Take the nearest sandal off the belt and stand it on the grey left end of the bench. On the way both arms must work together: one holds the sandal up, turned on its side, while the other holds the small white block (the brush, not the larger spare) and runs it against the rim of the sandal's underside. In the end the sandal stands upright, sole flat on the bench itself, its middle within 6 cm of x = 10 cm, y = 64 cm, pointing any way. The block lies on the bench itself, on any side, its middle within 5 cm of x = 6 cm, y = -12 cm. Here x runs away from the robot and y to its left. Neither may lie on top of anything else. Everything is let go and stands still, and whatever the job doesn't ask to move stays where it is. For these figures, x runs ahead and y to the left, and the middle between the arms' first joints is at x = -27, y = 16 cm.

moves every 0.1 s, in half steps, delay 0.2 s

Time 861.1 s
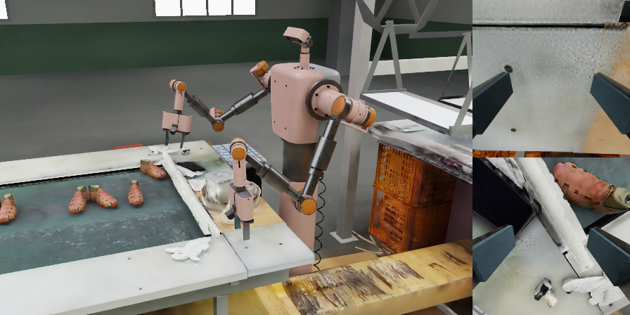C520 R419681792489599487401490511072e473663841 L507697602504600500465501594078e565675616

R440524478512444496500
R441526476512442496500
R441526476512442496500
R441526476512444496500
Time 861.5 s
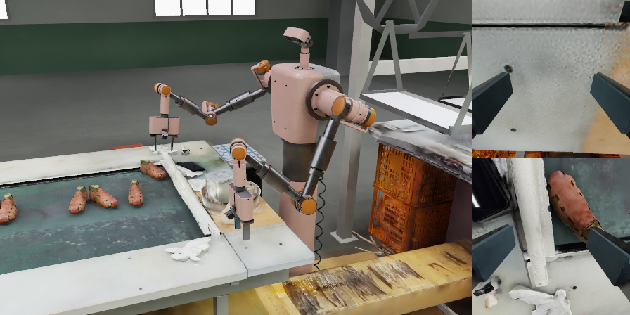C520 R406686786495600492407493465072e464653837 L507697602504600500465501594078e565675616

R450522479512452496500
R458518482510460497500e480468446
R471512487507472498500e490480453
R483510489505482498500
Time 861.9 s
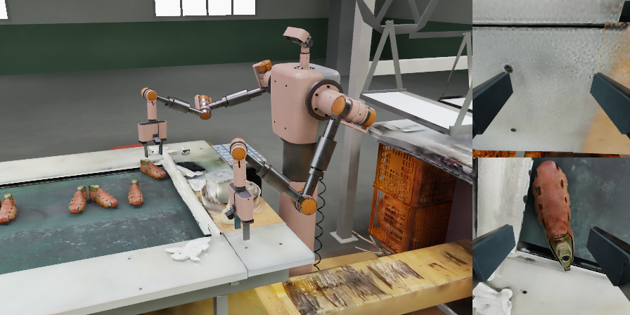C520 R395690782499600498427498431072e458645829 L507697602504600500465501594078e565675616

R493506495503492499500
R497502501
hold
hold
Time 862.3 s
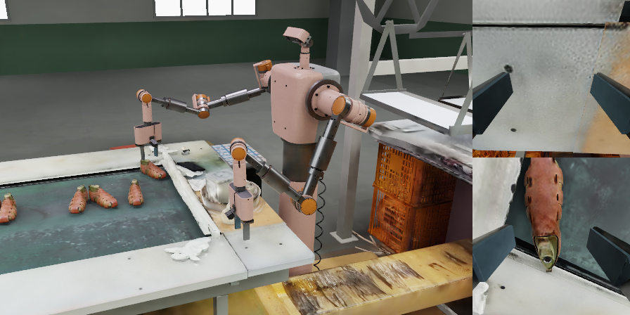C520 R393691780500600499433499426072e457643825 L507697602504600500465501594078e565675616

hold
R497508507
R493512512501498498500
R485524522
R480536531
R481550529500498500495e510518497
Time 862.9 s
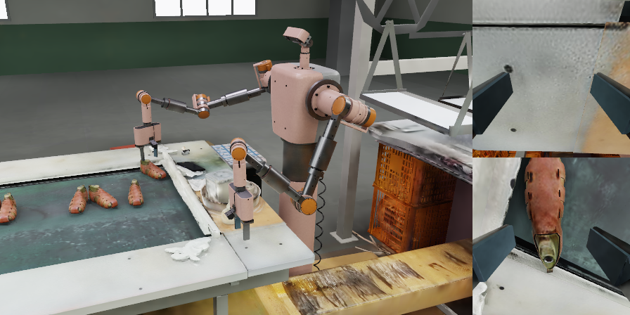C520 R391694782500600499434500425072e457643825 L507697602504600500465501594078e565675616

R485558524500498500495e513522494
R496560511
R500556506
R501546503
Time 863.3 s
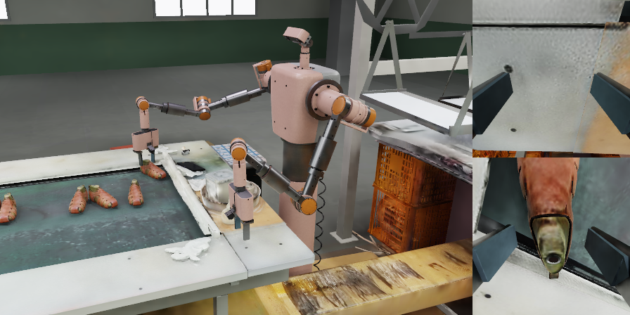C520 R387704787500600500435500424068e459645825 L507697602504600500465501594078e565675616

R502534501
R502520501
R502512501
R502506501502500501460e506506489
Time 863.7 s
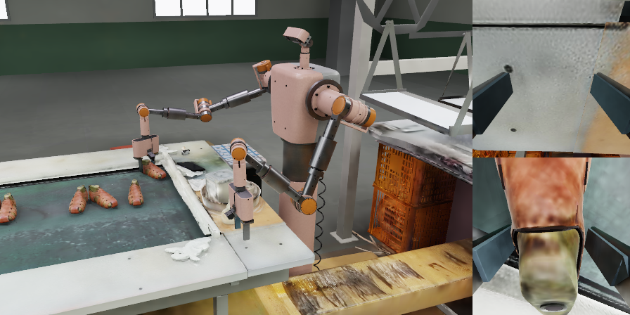C520 R387711787500600499434499425068e460648825 L507697602504600500465501594078e565675616

R502504501502500501460e504506489
R503500499500500500460
R502500501501500498460
R500502500501500498460
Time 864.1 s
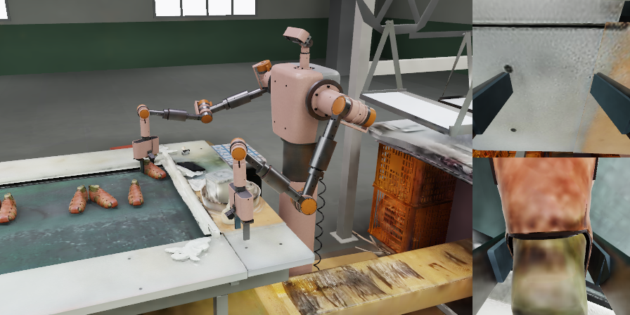C520 R387712787499600500435500424051e461648824 L507697602504600500465501594078e565675616

hold
hold
hold
hold
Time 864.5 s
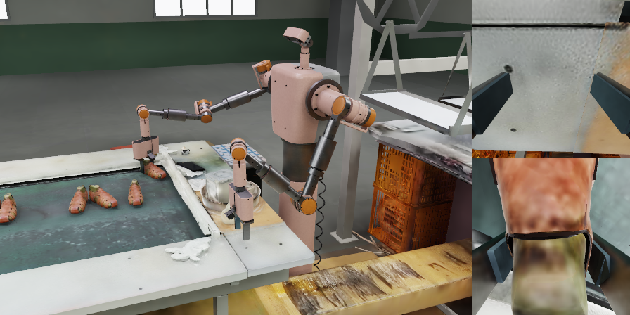C520 R387712787500600500435500424051e460648823 L507697602504600500465501594078e564675616

R496498499 L497484501
R493496497 L496470505
R487494495 L490440509
R485492494 L489416511
R483478494 L482390515
R487466495 L480378520501502503500
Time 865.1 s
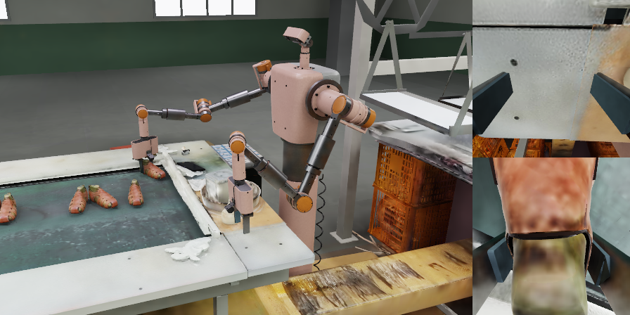C520 R385712787501600501434501425051e459645822 L506686603505600500465501594078e557670617

R491448497 L472384536503512510500
R496432499 L465398547503520514500
R503418491499502502490e494486487 L458418568507532522500e455458513
R508410484e496484482 L449434586511542528500e467470513
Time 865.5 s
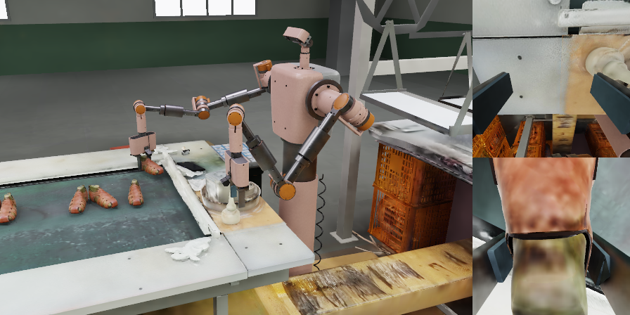C520 R384703786501600501435502424051e457642820 L501664610500600502471498596078e543660619

R524418460497504501490 L447448597512552532500
R535428447497506501490 L445454603512554536500
R553442428500508500490 L444462609512554536500
R563450417500508500490 L444468611513552535500e501498492
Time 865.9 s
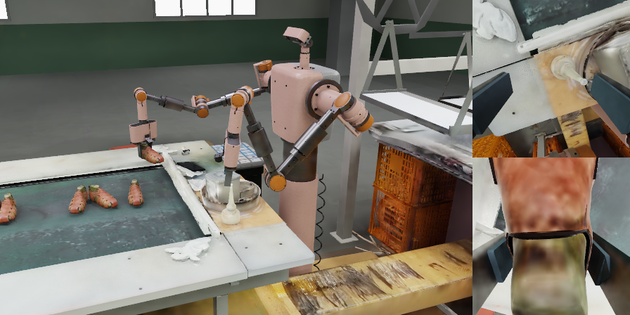C520 R389686780500600501432501427051e457640816 L490652629481597514507487599078e537655622

R569454406499508502490 L445480614512550530500e510504480
R570456404499508502490e525510426 L446492610510548529500
R572460403498508499490e529506421 L444502616510546529500
R577462403498510499490 L446508621511544528500
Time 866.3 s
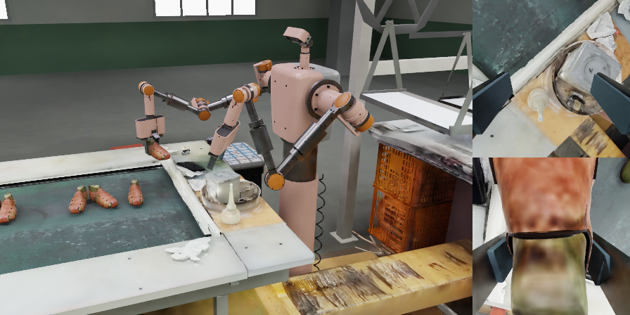C520 R402677762500600501427501432051e460641805 L478647652466589532546486588078e537655624

R578466405500508500490 L446510621512544526500e511512493
R580472406499508502490 L446510621512544526500e508504484
R584476407499510502490 L454512600509538522500
R585480408500508500490 L460510590508532520500
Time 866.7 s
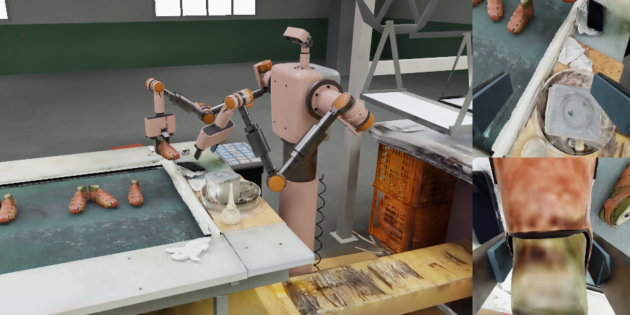C520 R418670743500600500421500439051e466641791 L466648677462578551575493566078e538658626

R585482410498508499490 L471506566505522515500e497492486
R585482410498508499490 L481504546505514508500e498486471
R574484421500506500490 L490504515501506503500
R564486432500506500490 L497504503
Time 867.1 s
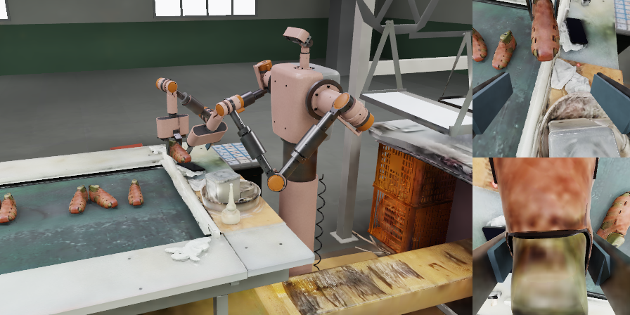C520 R435667726500600500416500446051e474641778 L460649692464571561586499551078e538657625

R545490453 Le502488473
R532492467500502500490e505490487 Le502486465
R514496484e494492498
R501498496
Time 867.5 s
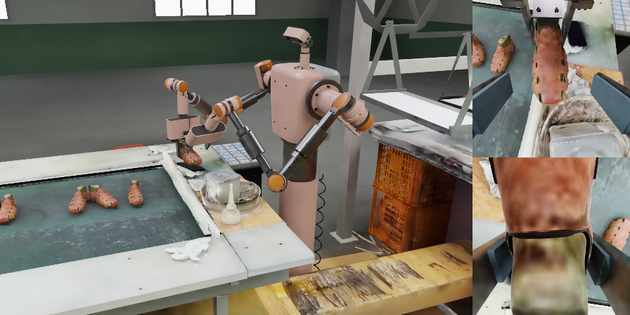C520 R446665715501600500414501449051e479640771 L460649692464571561586499551078e538656621

hold
hold
hold
hold
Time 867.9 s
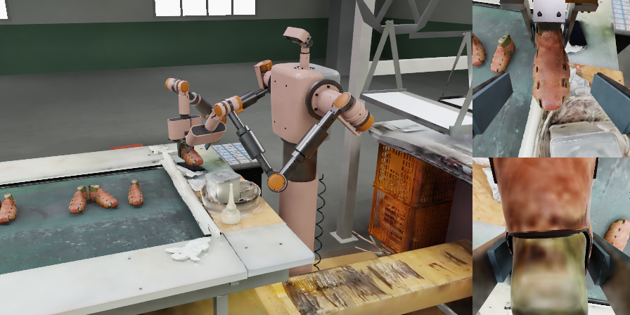C520 R446665715500600500414501449051e479639771 L460649692464571561586499551078e538655620

hold
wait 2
L496506505
L494512511
L488526521
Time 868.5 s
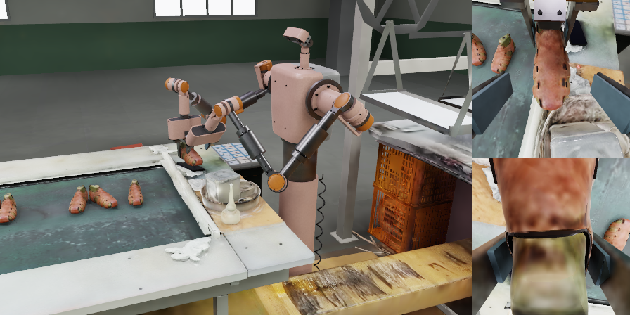C520 R446665715500600500414501449051e479639771 L459650692464571561586499551078e538655620

L483538530e503502497
L483542534e502500494
L484542530
L486532525
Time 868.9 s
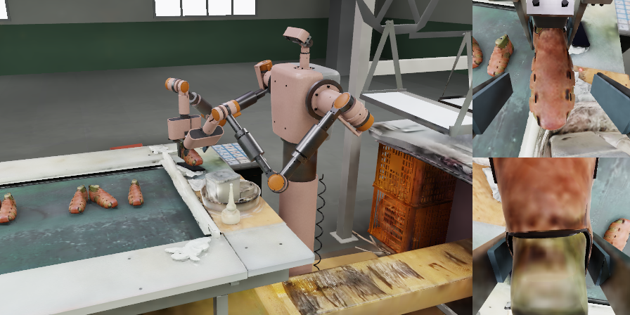C520 R446665715500600500414501449051e479639771 L456656698464571561586499551078e538656621

L490524520
L493514512e499492487
L495508507e498486478
L498504499499502502460
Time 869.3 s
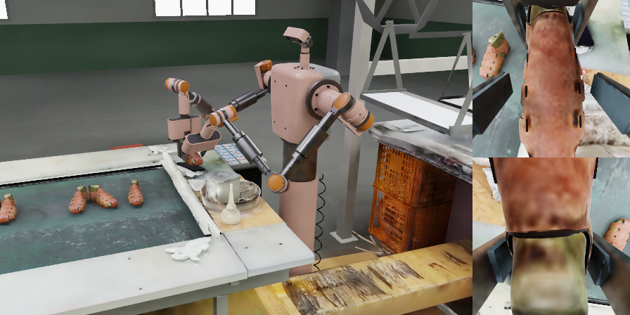C520 R446665715500600500414501449051e479639771 L454661702464571561586499551078e538656621

L500502500499500502460
L500502500500500500460
L500500500500500500460
L498500499500500500460
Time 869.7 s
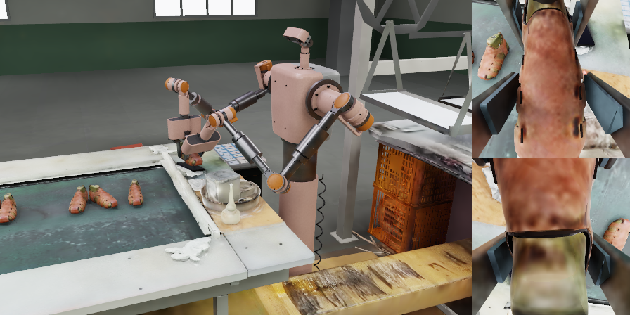C520 R446665714500600500414500449051e479639771 L454661702464571561586499551060e538655619

L500500500
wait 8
R500498500500500500514
R500496500500500500511
R498478506500500500517
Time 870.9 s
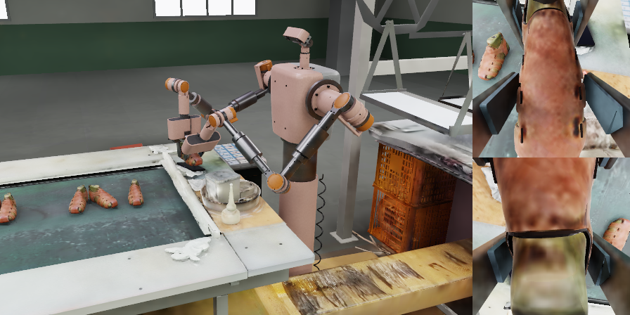C520 R445664714500600500414500449054e479638771 L454662702464571561586499551060e538655619

R494460511500500500508 Le498488482
R488444526 Le497486480
R487438540
R487454563
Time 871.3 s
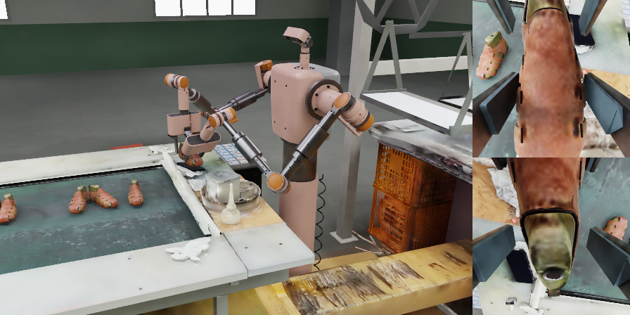C520 R444657717500600500415500448071e477636771 L454662702465571561586499551060e538654618

R486472582500498500500
R484502607 L499496497508496495490
R489510569e471530555 L499496497508496495490e505498487
R495510524e479510535 Le502496490
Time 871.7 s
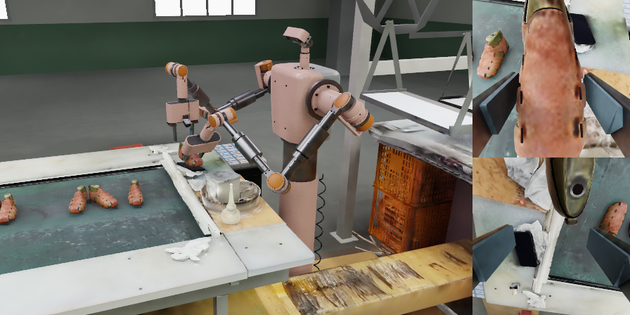C520 R442651733500600500415500447071e475637774 L454662702465570562585497552060e538654617

Re485498518 Le500498494
Re486496514 Le501500496
R494514551500496500500 L501496498508496496490
R494514551500496500494e483522545 L501496498508496496490e505506498
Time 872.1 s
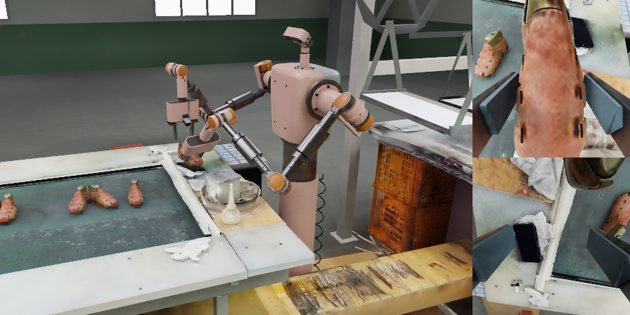C520 R442652736500600500415500447071e471640782 L454662702465570563585495553060e538654616

R497508525500502500494e484506530 Le503502499
Re487496517 Le500500500
Re486494514 Le500500500
R493516553501498498500 L500494496514490492490
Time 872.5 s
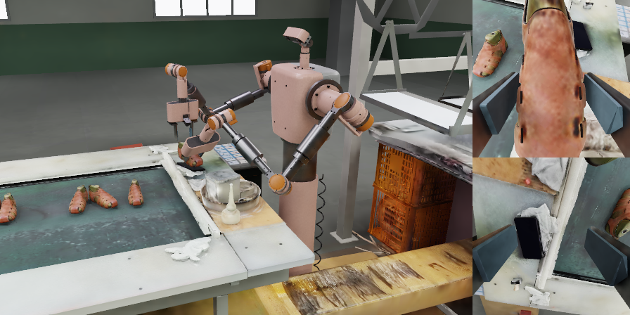C520 R441654742500600500416500446067e468642788 L454662701465568564584492554060e539655616

R493514553e486518550 L499492497514490492490e510510497
R497508526e485506535 L499496497e503502497
R496516552500498500500 L498494493514492492490
R496516552e489518553 L500494496514492492490e511512500
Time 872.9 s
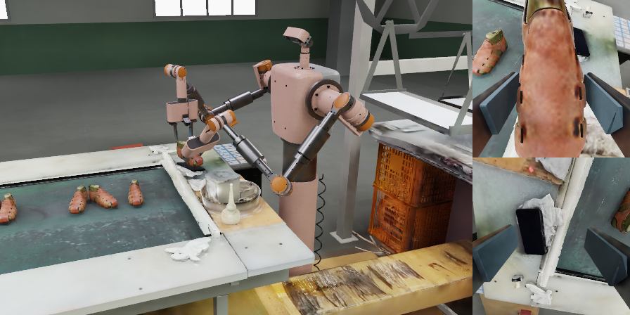C520 R440655749501600500416501445067e466644795 L454661701464565567581486557060e541656616

R497510525e489504536 L499498497505498498490e505506498
R496516552500498500500 L498492495519490490490
R496516552e491516554 L498490495519490490490e515516499
R498510527e490504537 L500496496507496498490e507508498
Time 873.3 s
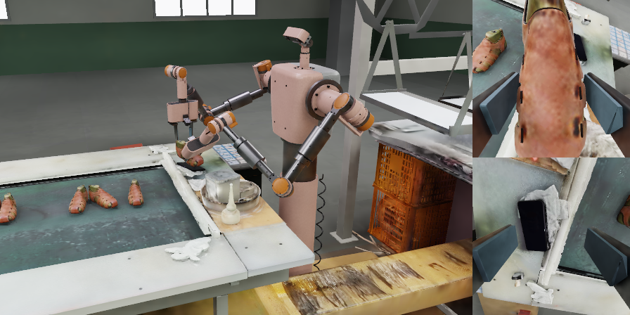C520 R439658758500600499418500443067e464646803 L453659700464560571576475560060e542658615

R497518554500496500500 L500492496518490492490
R498516552e494512557 L500492496519490490490e515516501
R495526577 L497488490525486486490
R492538602500496500500 L497482490536478479490
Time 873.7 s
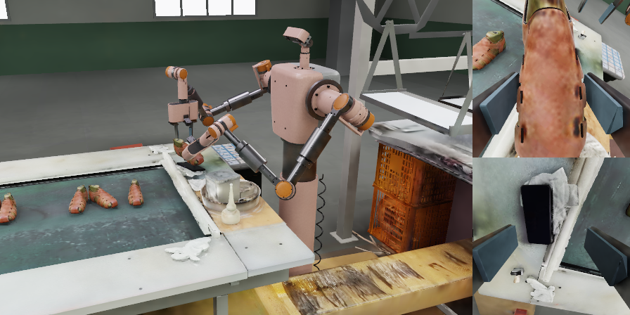C520 R438661768500600500418500443067e463650815 L453658699462554575571464561060e546662616

R489550626503498499495 L496478488543474477490
R490550624501498498495 L498480489542476479490
R490552624501498498500 L497480486542476479490
R492552625501498498500 L497480486543476477490
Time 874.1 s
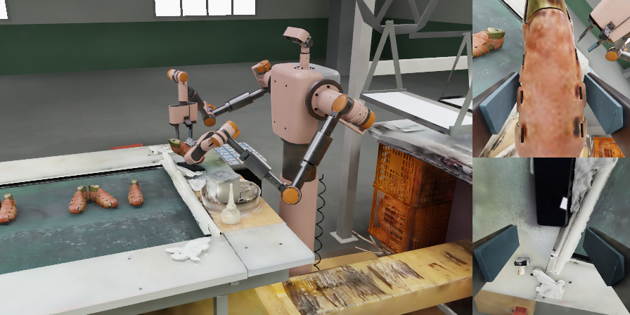C520 R435669790500600500420500440063e467655834 L452654697456539581552438558060e553669619

R493552623501498498500 L496478488543476477490e544536519
R493552623501498498500 L498478489543476477490e545534517
R496546609 L499480487542476479490
R497540595501500498500 L497480486542474479490
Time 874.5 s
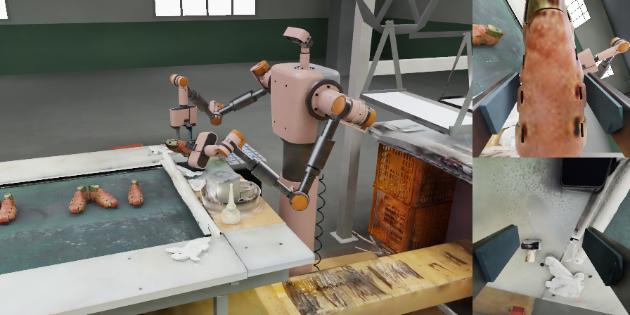C520 R432680814500600500422500437063e475660856 L451649694446521581530414542060e561676625

R499528566 L496478488542474479490
R503520544499500497500 L498478489542476479490e544528531
R504510518 L499480491537480482490e537520516
R504504506 L501486492529482485490
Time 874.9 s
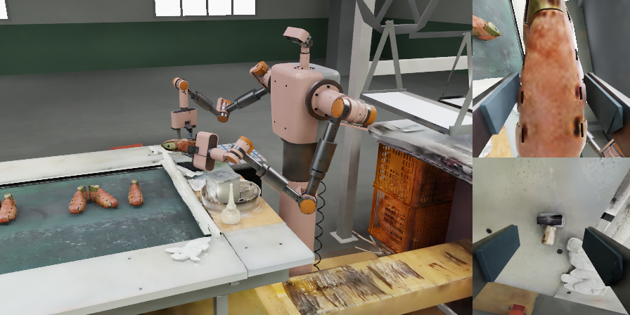C520 R431686829499600501423500436063e482660869 L450644691433506574508402516060e569683633

R503500497 L500492496519488490490
R503500497 L501492498513492494490e514506497
R505500498 L501496498508496496490e510500480
R505502498
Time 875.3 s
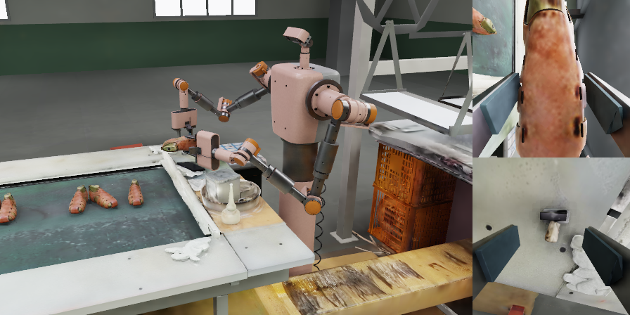C520 R431686830500600501423500436063e483660871 L450642690426501568499400500060e574686637

hold
hold
hold
hold
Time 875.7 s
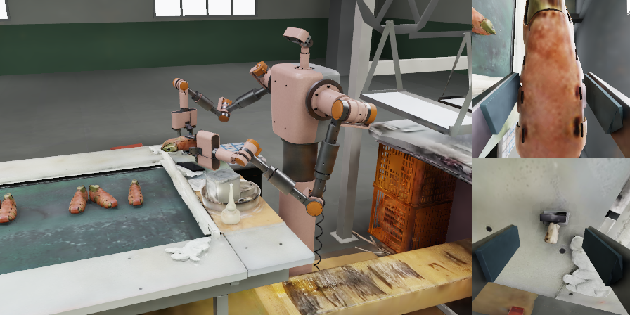C520 R432686830500600500423500436063e483660871 L450642690426501567498400500060e575686635

R501508498
R500516496
R500532496500498500494
R500546494500498500494
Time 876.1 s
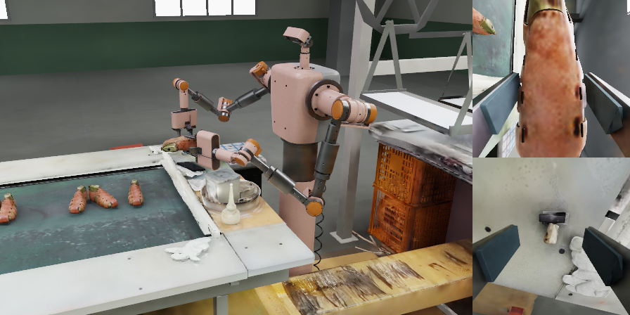C520 R431687829500600499423500436063e484660871 L450642690426501568499400500060e575686635

R501552496
R503552499
R502542501
R502532501
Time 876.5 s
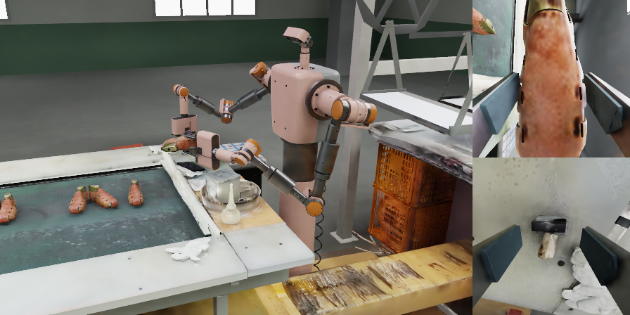C520 R431697828500600499423499436058e487663872 L450642690426501568499400500060e575686635

R500518500
R502510501
R500504500500498500460
R500502500500498500460
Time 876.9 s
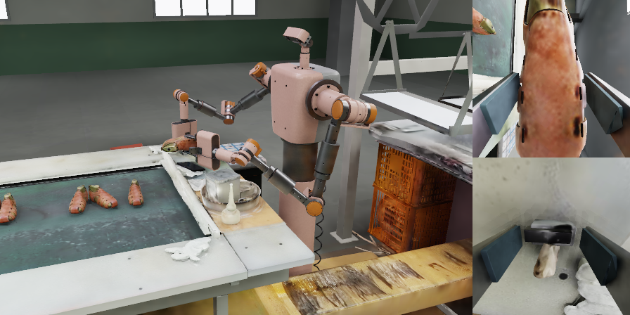C520 R431701828500600499423500436058e489664873 L450642690426501568499400500060e575686635

R500502500500500500460
R500502500500500500460
R500500500500500500460
hold
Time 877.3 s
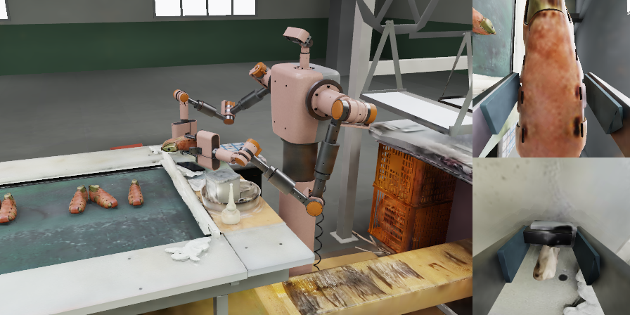C520 R431701828500600499424500435042e489664873 L450642690426501568499400500060e575686635

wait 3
R500486500
R500470500
R502446488497498501490
R504430478495496502490
R506418455488492508490
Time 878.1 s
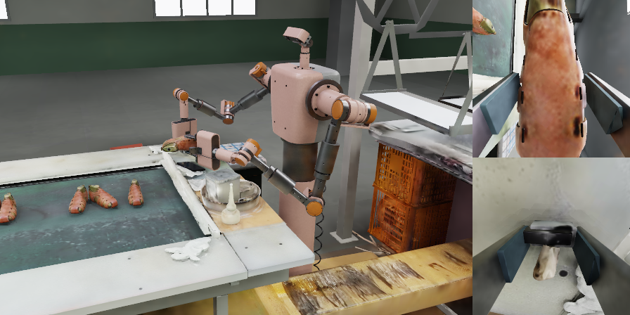C520 R432696828501600500424500435042e487663871 L450642690426501568499400500060e575686635

R509414435483488511490
R514420411475482514490
R518428396471480515490
R520432388470478517490
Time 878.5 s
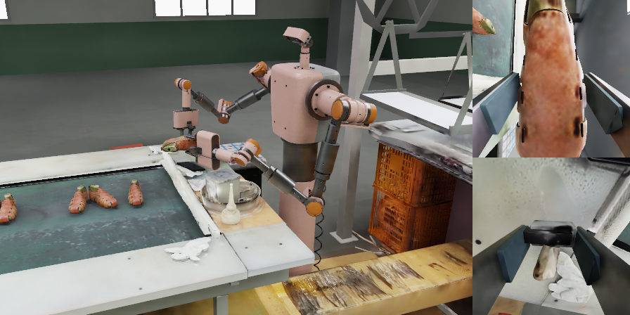C520 R434680816494599488430488430042e482662865 L450642690426501568499400500060e575686635

R521432386470478517490
R524434385470478517490
R524434385470478517490
R524436385470478517490
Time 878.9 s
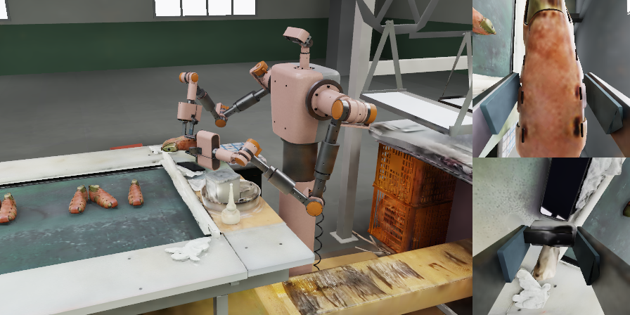C520 R439667793487593466444465425042e478664854 L450642690426501568499400500060e575686635

R524438385470478517490
R524442383470478517490
R527446382471478515490
R529452381471480515490
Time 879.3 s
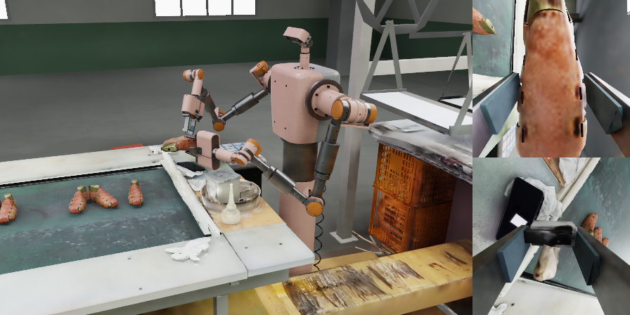C520 R443654769484582446461444427042e477666841 L450642690426501568499400500060e575686635

R529454381473480516490
R529454381474480514490
R530454379474480514490
R532454380474480514490
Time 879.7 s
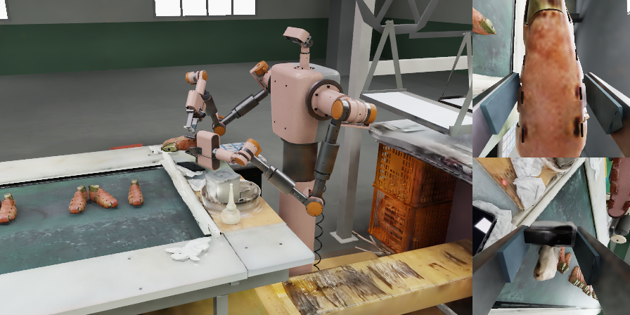C520 R449644745485567428478426436042e478668828 L450642690426501568499400500060e575686635

R532456380474480514490
R529462383474482512490
R527470386477482511490
R522484401484486509490
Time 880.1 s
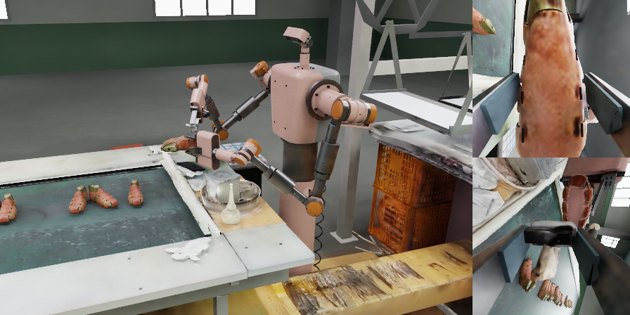C520 R454635720489551414495414450042e482670815 L450642690426501568499400500060e575686635

R517496415490492505490
R512506438495496502490
R508512456
R503510475
